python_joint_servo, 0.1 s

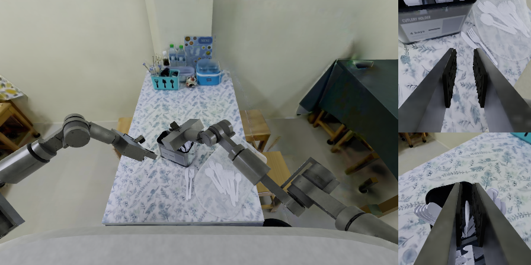R joints 148 -105 -134 -42 33 41 -8, 655 141 188, 60 55 -58, 71 -71 7, 8. L joints -117 -65 140 -108 -49 70 -13, 512 199 200, 18 -57 -80, -69 -65 31, 16. Torso joints 359. Base. Head 0 49. Camera 61 2 868, 66 0 -76, 0 -100 0
right.servo_j([2.585, -1.832, -2.340, -0.725, 0.569, 0.709, -0.145])
right.gripper.move(0.008)
left.servo_j([-2.038, -1.128, 2.436, -1.889, -0.858, 1.221, -0.221])
left.gripper.move(0.016)
torso.move(0.359)
base.move(0.000, 0.000, 0.000)
head.move(0.000, 0.850)

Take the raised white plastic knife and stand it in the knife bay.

right.servo_j([2.626, -1.834, -2.314, -0.746, 0.585, 0.813, -0.136])
right.gripper.move(0.048)
left.servo_j([-2.053, -1.265, 2.545, -1.866, -0.644, 1.364, -0.531])
left.gripper.move(0.011)
base.move(0.000, 0.000, 0.001)
head.move(0.000, 0.847)
